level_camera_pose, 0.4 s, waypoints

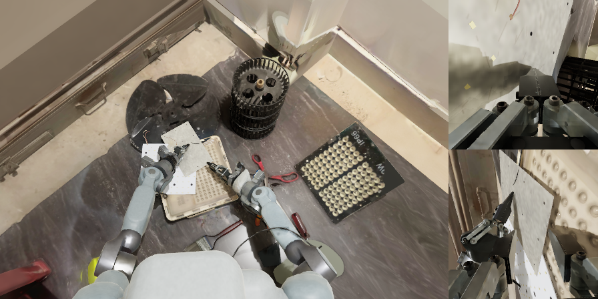R -60 1373 452, -73 37 58, 29 93 -23, 34. L -160 1394 556, 39 58 71, 27 -81 51, 0. Camera 1464, 0 93 36, 100 0 0
R485843363427537558529593477034 L460849389539558571527419551000

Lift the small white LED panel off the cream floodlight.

R486845363427537558529593477033 L459850389538559571530420551000
